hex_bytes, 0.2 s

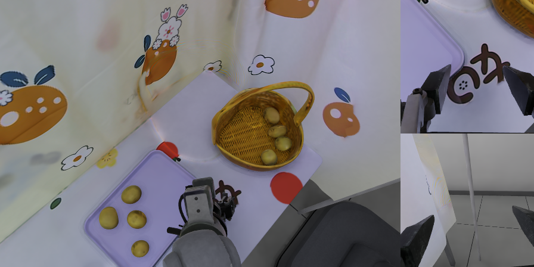R 517 551 504, -85 28 45, 48 1 88, 88. L 24 644 116, 8 87 49, 98 -15 11, 59. Camera 753, -1 91 41, 100 1 0

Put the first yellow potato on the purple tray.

8008008008008008000008718EF8457BF783857547
